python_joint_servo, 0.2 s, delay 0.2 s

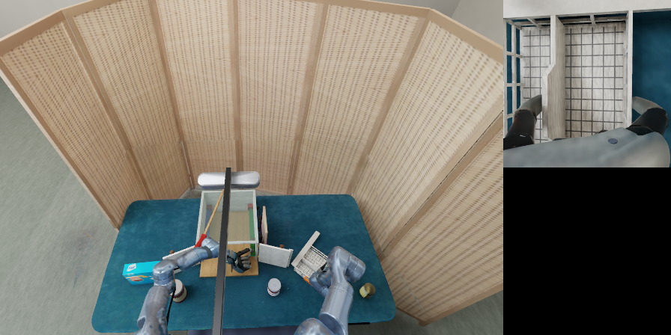R joints 59 -79 -13 -88 12 60 -5, 403 -409 46, 10 32 -94, 76 -64 -14, 92, tips 8 78 136, 1 157 143, -13 85 74, -31 81 76, -47 82 64. L joints -70 -109 -57 -49 -85 49 36, 450 -55 83, 54 -83 -10, -8 7 -99, 15, tips -14 94 108, 3 110 143, 13 71 73, 29 75 69, 47 77 66. Camera -111 -37 1283, 69 -1 -73, 0 -100 1
right.servo_j([1.028, -1.376, -0.230, -1.529, 0.213, 1.043, -0.083])
right.gripper.move(0.092)
right.move_thumb(0.008, 0.078, 0.136)
right.move_index(0.001, 0.157, 0.143)
right.move_middle(-0.013, 0.085, 0.074)
right.move_ring(-0.031, 0.081, 0.076)
right.move_little(-0.047, 0.082, 0.064)
left.servo_j([-1.228, -1.902, -0.991, -0.853, -1.478, 0.851, 0.630])
left.gripper.move(0.015)
left.move_thumb(-0.014, 0.094, 0.108)
left.move_index(0.003, 0.110, 0.143)
left.move_middle(0.013, 0.071, 0.073)
left.move_ring(0.029, 0.075, 0.069)
left.move_little(0.047, 0.077, 0.066)

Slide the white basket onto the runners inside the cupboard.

right.servo_j([1.026, -1.378, -0.230, -1.527, 0.210, 1.045, -0.081])
right.gripper.move(0.048)
left.servo_j([-1.274, -1.936, -1.047, -0.703, -1.529, 0.855, 0.756])
left.gripper.move(0.000)
left.move_thumb(-0.014, 0.094, 0.109)
